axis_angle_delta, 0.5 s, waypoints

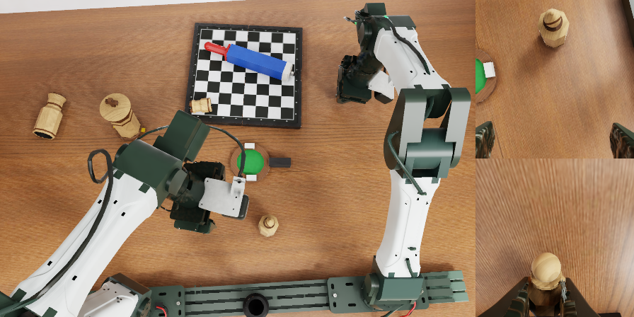R 452 -235 37, -1 17 -99, -98 18 4, 23. L 174 69 158, -8 -41 -91, -96 26 -3, 78. Camera 8 26 895, 33 0 -94, -5 -100 -1

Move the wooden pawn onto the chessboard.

right position: 1.7 1.8 -1.5; rotation: 0.01 -0.34 -0.94 6.5; gripper: 0.0
left position: 2.1 7.2 -0.7; rotation: 0.29 0.20 0.94 16.8; gripper: 7.8
